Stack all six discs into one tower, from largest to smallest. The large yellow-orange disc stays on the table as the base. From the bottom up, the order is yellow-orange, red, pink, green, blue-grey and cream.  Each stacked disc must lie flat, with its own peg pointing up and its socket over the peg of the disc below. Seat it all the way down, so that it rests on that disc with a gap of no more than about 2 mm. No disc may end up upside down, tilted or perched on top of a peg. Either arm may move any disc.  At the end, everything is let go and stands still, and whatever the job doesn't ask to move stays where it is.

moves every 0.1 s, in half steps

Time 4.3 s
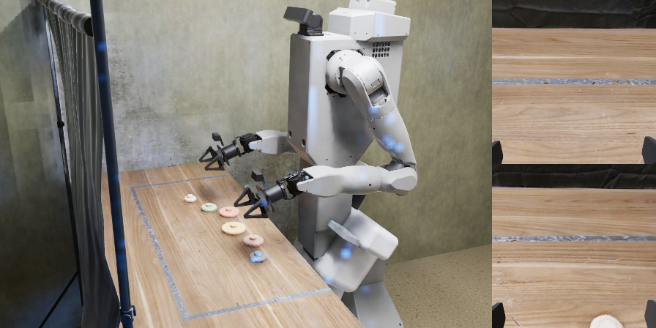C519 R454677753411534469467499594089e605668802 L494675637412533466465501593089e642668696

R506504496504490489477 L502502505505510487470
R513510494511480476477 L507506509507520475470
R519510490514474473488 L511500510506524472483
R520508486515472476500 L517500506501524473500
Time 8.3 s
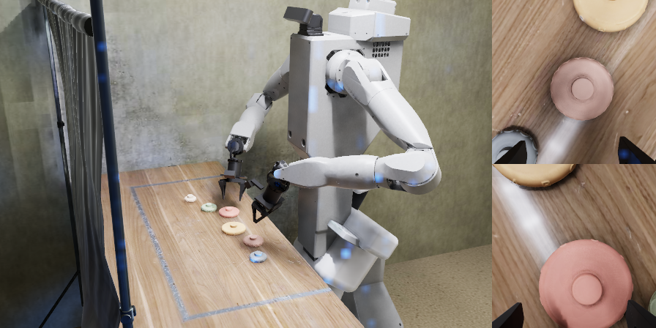C519 R486707728491590457402500519065e521641854 L512693659465590526559500581058e626627596

R491512497
R491512495e474490495
R489508494e470486496
R482504496
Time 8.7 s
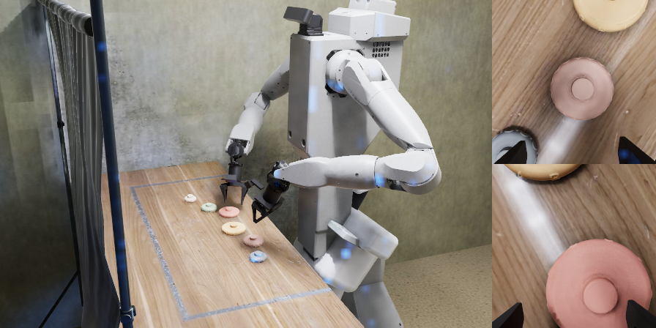C519 R487710727494590457402502518065e519640853 L512693659465590526559500581058e626627596

R475504499
R487512500
R492512497e480490495
R497512497e476488496
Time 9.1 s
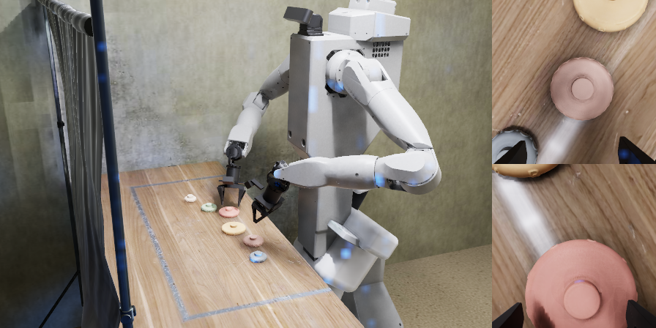C519 R485713728493590458402501518065e517639853 L512693659465590526559500581058e626627596

R491506497
R481504500
R490510499
R497512497e485494495
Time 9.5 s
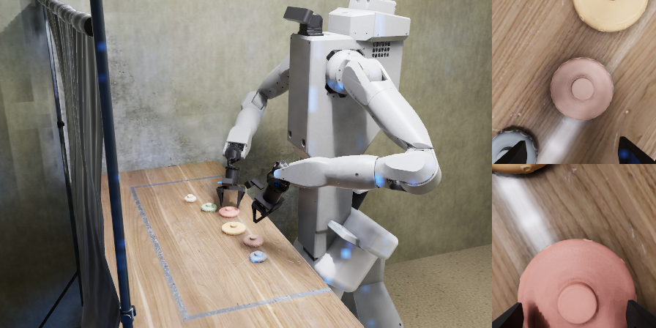C519 R484715728492590458402500518065e515638852 L512693659465590526559500581058e626627596

R499510497e480490495
R495506496500500500480
R488502498499500502480
R492508499499500502480
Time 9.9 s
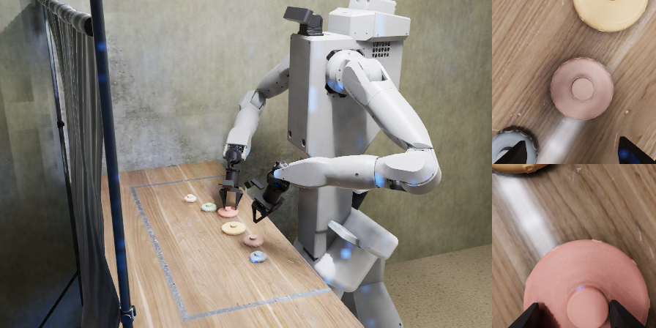C519 R484716727493590457402501518043e513637852 L512693659465590526559500581058e626627596

R495514502502500501492
R495516502502500501492e482492496
R495518502e480488495
R494520506
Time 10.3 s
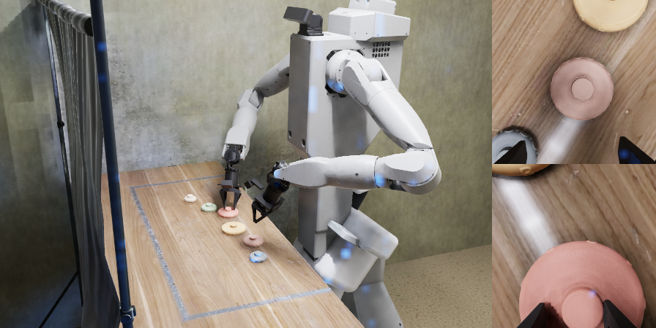C519 R483716727493590456402501517036e511635852 L512693659465590526559500581058e626627596

R500500500500500500500
R500500500500500500507
hold
hold
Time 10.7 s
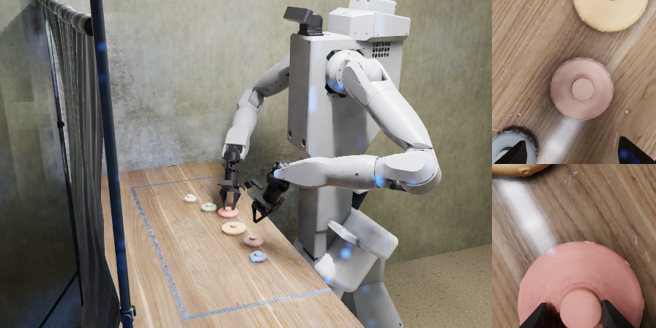C519 R483716727493590456402501517035e510635852 L512693659465590526559500581058e626627596

R502504501
R502502501
hold
R500500500500500500490
Le493490491
R502500501500500500489 Le493490491
R502500501500500500494 L498496495
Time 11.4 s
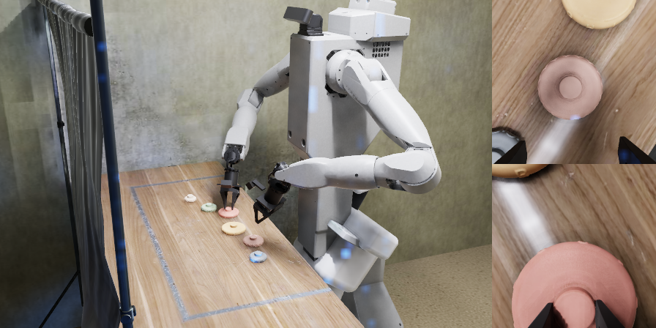C519 R483716727492590456402500518027e510635852 L513694661466590527559498580058e626627596

R502500501500500500494 L491494490
R503500499500500500494
R505482491500496500474 L500508500
R506464483500494500490e474484495 L501516498
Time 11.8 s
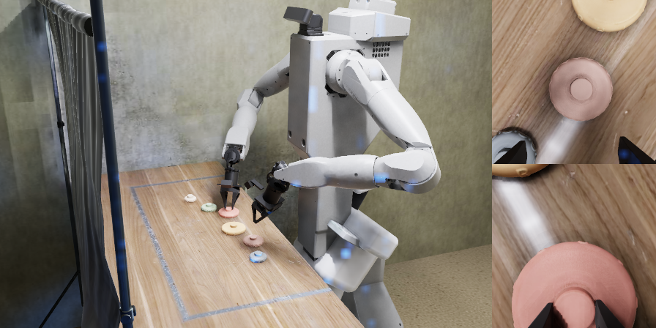C519 R484716727494590457401501517026e510635851 L512694659465590526559500581058e625627595

R508454460500492500490e465492479 L498524499
R495440437499494504490 L496528499e487498495
R484448439495496507490 L496520501e484492490
R503458427495494502490 L492516499
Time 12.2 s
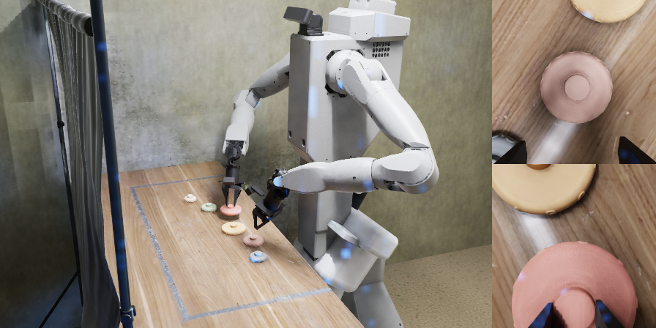C519 R485709719495591458401500513026e505636846 L512700660466590527559498580058e624627595

R508468431e463510450 L487516493
R507472432497496501490e459506449 L493522495
R494466439494496504490 L499520504
R485468452496496505490 L497514509e486496493
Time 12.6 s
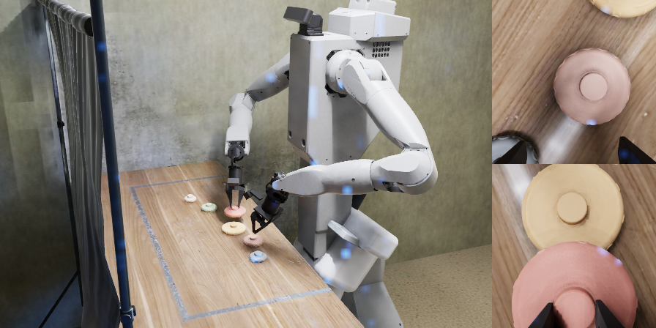C519 R489706708497590457400501509026e499638838 L511703658465590525559500581058e623627595

R493480461e465490468 L495510509e484492490
R494486468e461482471 L493504502
R489480471499498504490 L490502492
R483476471496498505490 L497506497
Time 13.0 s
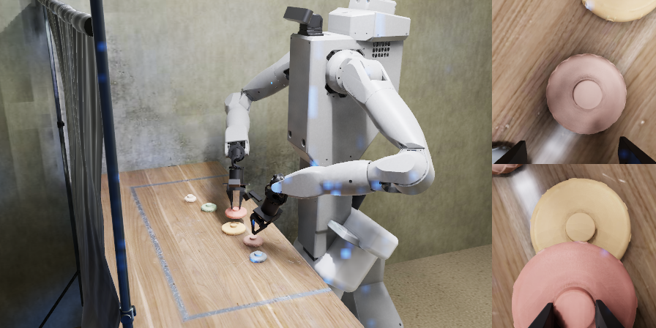C519 R490705704498591458400502507026e494636833 L511705659465590526559499581058e621627594

R490484475497496503490 L497506501499498502500
R495490479e461472478 L497504503e486490491
R493488478499496504490e454464475 L501506504e485488488
R487480476e456464476 L499500504
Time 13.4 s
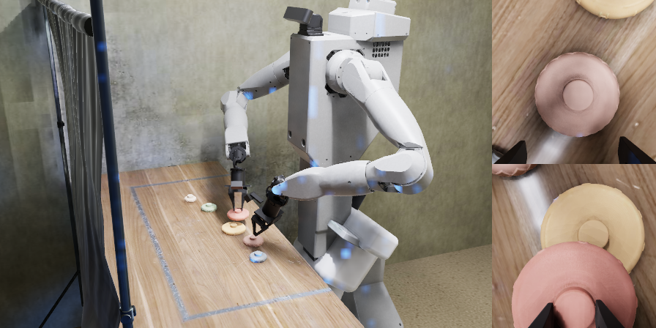C519 R492706702500591459400502504026e490633831 L512707661466590526559499581058e620626594

R475474476496500505490 L488494492
R479478482496500505490 L495498496
R492490493
R496492494
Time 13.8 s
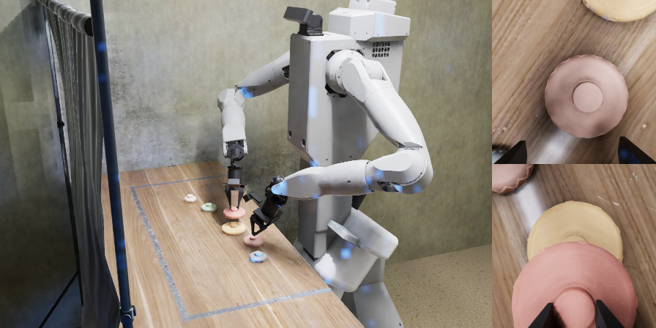C519 R489703700498591458400500504026e487631828 L510706660465590526559500581058e619626593

R496492494
R494492494
R497494497
R499496497
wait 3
R497498484
R496498469
R496498463
R498498465e470486464
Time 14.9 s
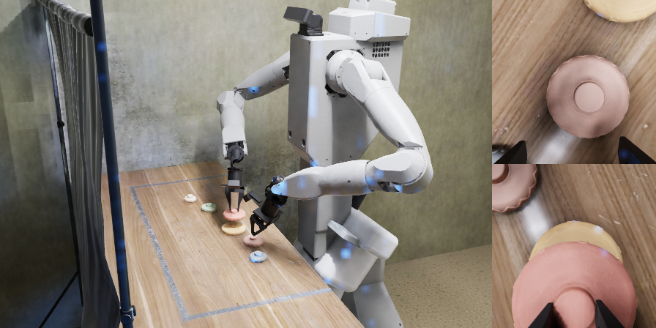C519 R489703695498591458400500504026e485632824 L510706660464590526559500581058e619626593

R498498476e468476470
R490494480
R485490482
R495498490
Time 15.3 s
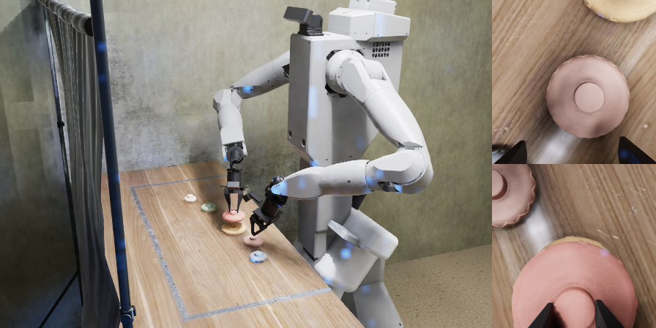C519 R489703691498591458400499504026e481630820 L510706660464590526559500581058e619626593

R499510497e488488492
R498516499e488488492
R494514500
R494510498
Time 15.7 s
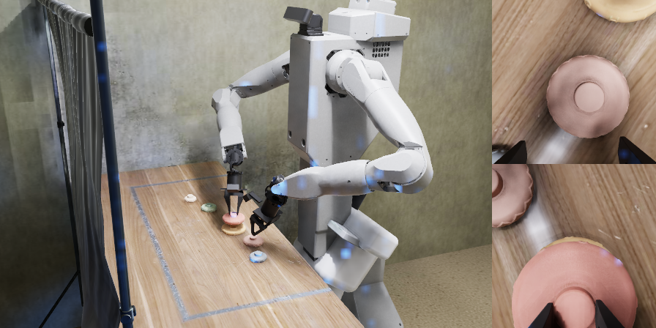C519 R488705691498591458400500504026e480629819 L510706660464590526559500581058e619626593

R500514500
R500518500
R502516501
R502510501
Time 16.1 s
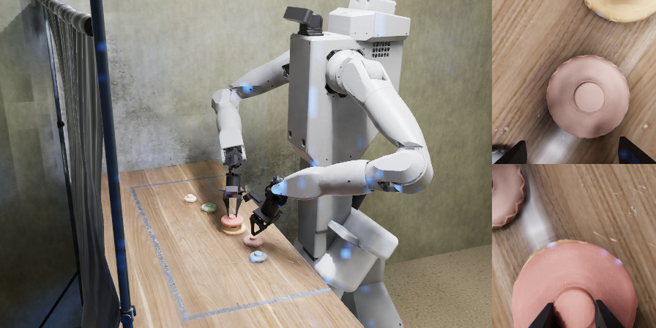C519 R487707691497590458400499505026e480629818 L510706660464590526559500581058e619626593

R504504501
hold
R501504503
R501504503
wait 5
R502500501
R504502501
R502506501
R500508500
R500510500
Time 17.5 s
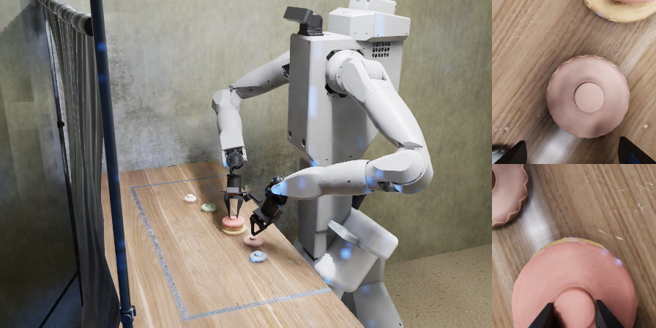C519 R488709691497590458400499504026e481630818 L510706660464590526559500581058e619626593

R500510500
R501508498
R503508497
R501508496
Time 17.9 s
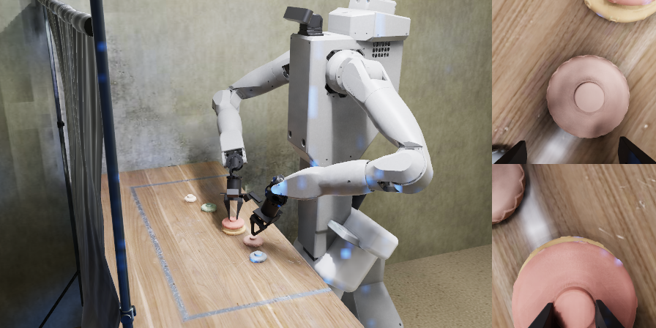C519 R488710691497590458400499505026e481630818 L510706660464590526559500581058e619626593

R501510498
R501512498
R501510498
R501512498
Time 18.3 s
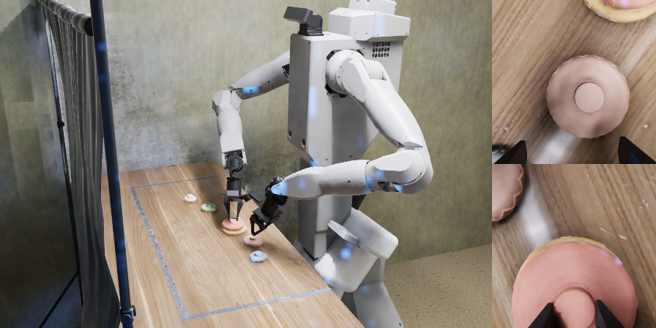C519 R488711691498590457400499504026e481630818 L510706660464590526559500581058e619626593

R500500500
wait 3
R502500501500500500515
R502500501500500500515
R502500501500500500514
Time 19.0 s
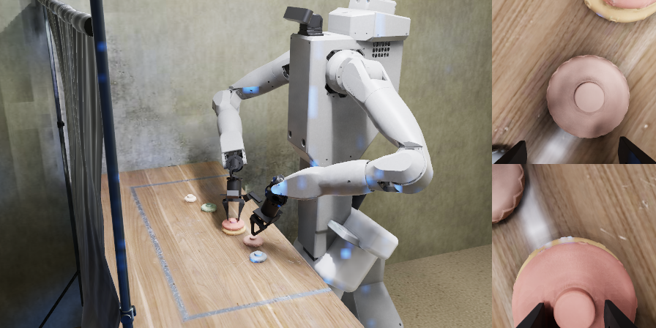C519 R488711691498590457400499504038e481630818 L510706660464590526559500581058e619626593

hold
hold
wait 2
R499488502 L497500503
R499476502 L496500505
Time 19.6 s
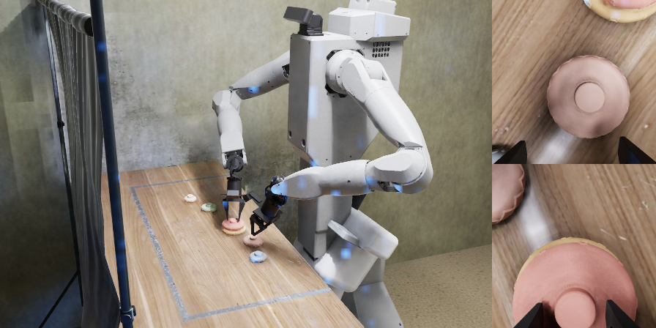C519 R489711691498590457400499504039e481630819 L510706660464590526559500581058e619626593

R487468523500506500513 L496500511
R472468549500514500513 L495498513
R467480544500512500507 L496498511e485496495
R471494551500510500500 L495498513e481494493
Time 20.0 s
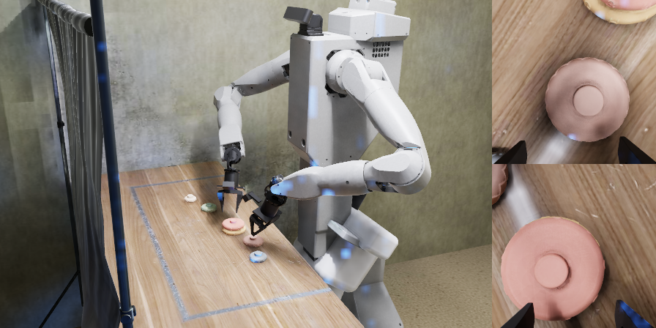C519 R484705698494590457401498511051e482627826 L510707661465590525558500581058e618626593

R473496556501510498500 L492494510
R471490568501510498500 L487494506
R462494576500512500500 L492498512
R457492574499512502500 L495500513
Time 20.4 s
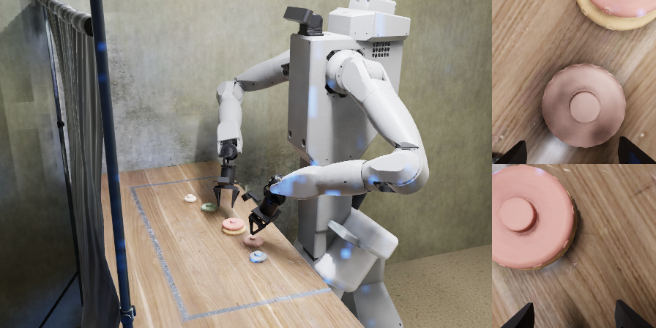C519 R479705710492590458402499517051e485623836 L509706662464590525558500581058e616626593

R460492571500512500500 L494500517e480500497
R476494542500508500500e519488536 L496500511e479494493
R473494541500508500500e521490535 L493496508
R475498553500508500500 L486496503
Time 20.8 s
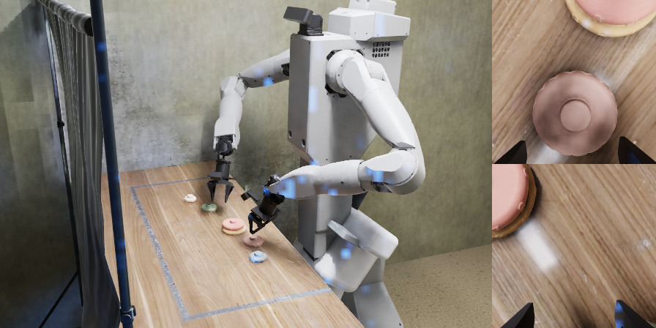C519 R473704720490590458403500523051e489619845 L509707664465590525558500581058e614626592

R471500568500510500500 L493504508
R473500552502508501500 L497504508
R472502549500508500500 L495504507e483496494
R473502546498508499500 L495506507e481492493
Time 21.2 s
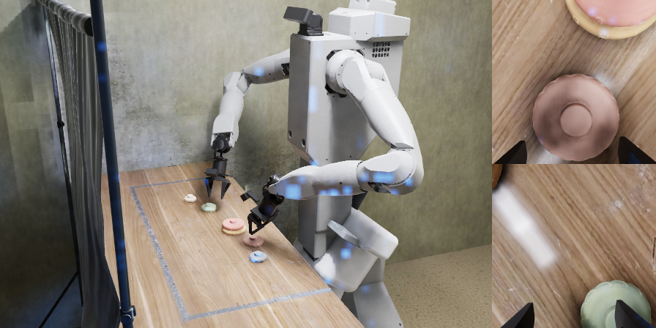C519 R469705730488590459404500529051e493615852 L509708666465590525559500581058e613626592

R469502551500510500500 L491502501
R470504553502508501500 L488500498499498502500
R482500527 L496502501
R485504518499506502500 L501504504
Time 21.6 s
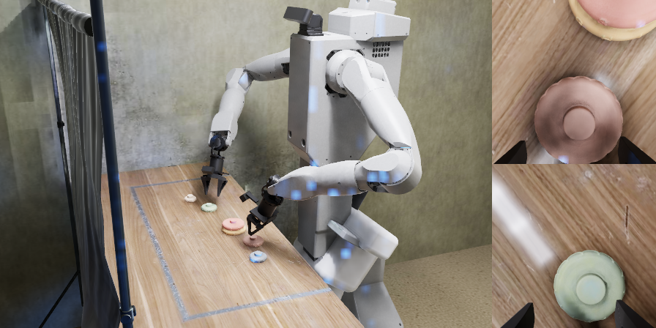C519 R465705738486590460406500533051e496612856 L507709665464590524558501582058e611625592

R484508515499508502500 L499504504e486492493
R488510517500508500500 L499504504e482490491
R488510515501508498500 L493498502
R487506512500506500500 L488496498
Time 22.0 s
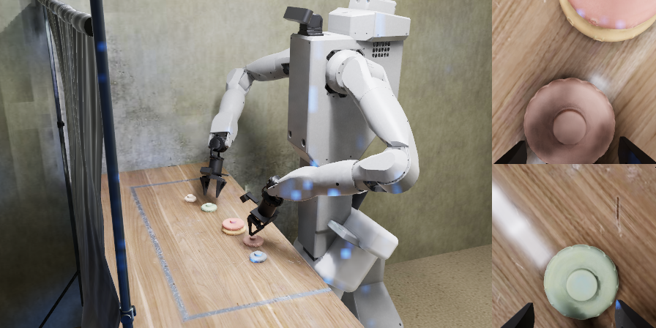C519 R463707740484590460407500537051e496612857 L508710666465590525558499581058e609625591

R489508507499508502500 L494500500
R493510502500510500500
R499514497499508497500 L499502502e487492493
R499512497498506499500 Le486490493
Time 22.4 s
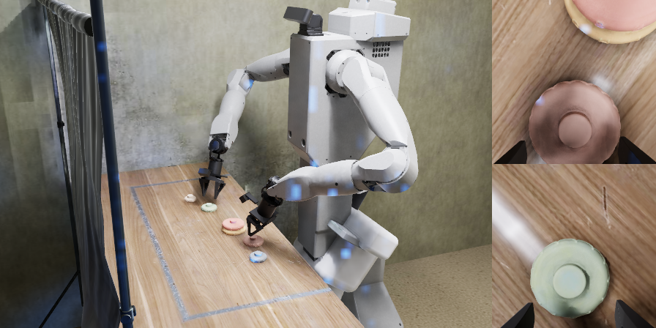C519 R462710742482591462409500542051e497613857 L507710666465590525558500582058e608624591

R498506495 L496498501
R500500494 L495498496
R498498495 L504504499
R495498496 L506504502
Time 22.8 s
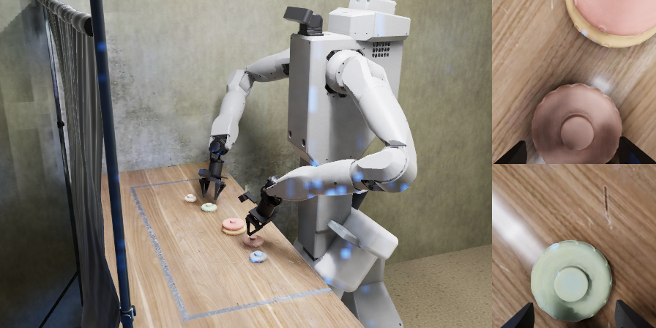C519 R462710741481590462410500543051e497614857 L507709666464590525558500582058e607624590

R497498497
R497498497
hold
hold
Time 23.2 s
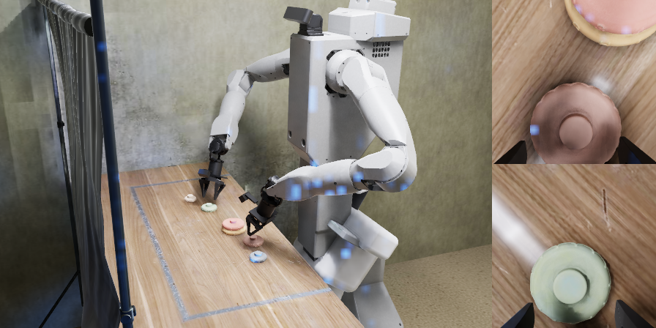C519 R462710741481590461410500543051e497614857 L507710666464590525558500581058e607623590

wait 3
L501504503
L501510504
L502512507
L502514507
L502514507
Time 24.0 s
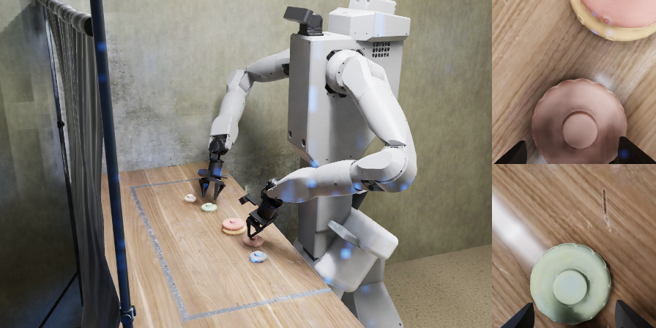C519 R462710741481590461410500543051e497614856 L507711665464590524557501582058e607623590

L501516509e485500499
L503518510e485498499
L496512505
L483504500
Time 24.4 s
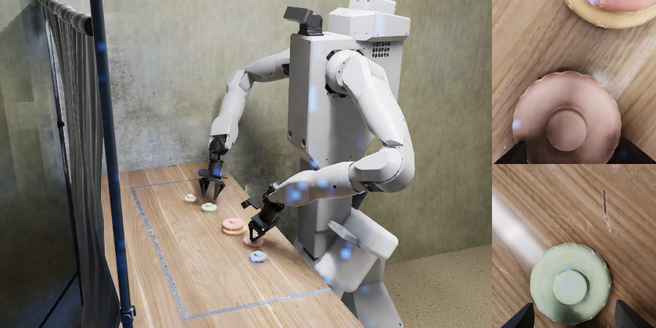C519 R462710741481590461410500543051e497614856 L509716666465590525558500582058e606624590

L490508503499500502486
L496510505500500500486
L497510508502500501484
L498510506502500501492
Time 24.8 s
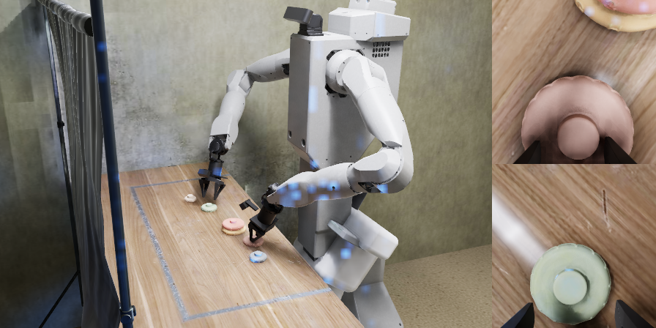C519 R462710741481590461410500543051e497614856 L507717665464590524557501582038e605624590

L496512505502502501492e485500499
L499516508e485500499
L500514506
L500500500
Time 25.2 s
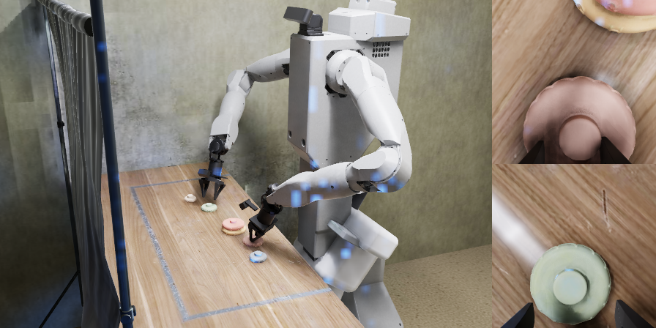C519 R462710741481590461410500543051e497614856 L507717665464590524558501581035e604623590

L500500500500500500507
hold
L504504501
L502504501
